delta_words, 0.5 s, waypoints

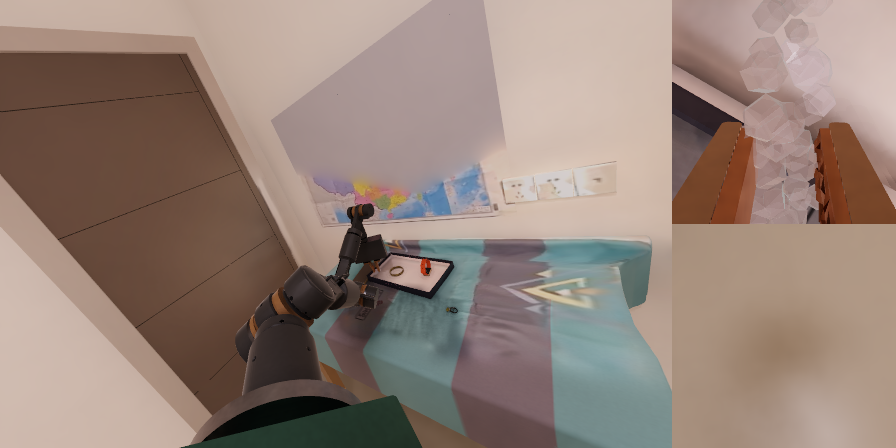R 420 862 -365, 52 84 14, 23 2 -97, 72. L -37 544 865, 1 100 1, 96 -1 -27, 12. Base. Head 77 37. Camera 609, -13 31 94, 92 38 0

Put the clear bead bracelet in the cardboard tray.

R right 0 tipaway 0 L right 16 down 32 away 28 cw 16 close 12 B500500500
